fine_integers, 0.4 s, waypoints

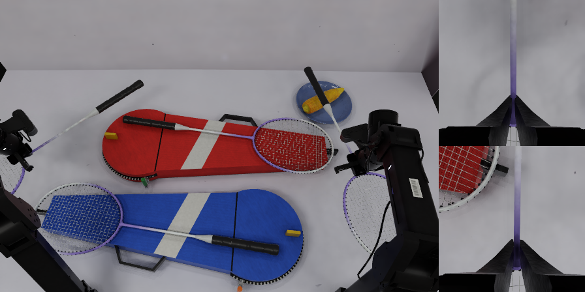R 365 -388 110, 25 -13 -96, 23 -96 19, 8. L 394 544 111, 27 0 -96, -70 -68 -20, 8. Camera -41 -2 880, 52 1 -85, 1 -100 0
36545,-38770,10963,29355,3776,3451,758,39420,54443,11064,-27601,11967,-3823,779

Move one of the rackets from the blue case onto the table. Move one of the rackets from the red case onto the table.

34723,-44410,10964,29152,8,3339,0,40731,57831,10687,-28156,10508,-3635,0
